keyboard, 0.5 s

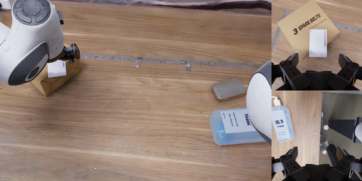R 267 579 284, 0 100 -3, -7 -3 -100, 85. L -229 734 608, -11 92 37, 98 4 18, 85. Camera 889, 0 82 57, 100 0 0

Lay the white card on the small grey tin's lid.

L> f1
